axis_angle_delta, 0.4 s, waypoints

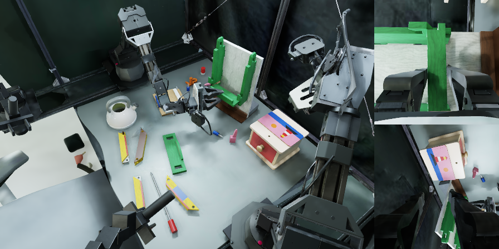R 187 -337 356, 37 27 -89, -91 29 -29, 31. L 191 3 131, 95 -32 -1, -1 -1 -100, 25. Camera -311 -529 794, 35 55 -76, 84 -55 -1

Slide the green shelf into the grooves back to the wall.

right position: 0.0 0.0 0.0; gripper: 3.2
left position: 1.2 0.7 -0.1; rotation: -0.46 0.23 0.86 1.7; gripper: 1.4
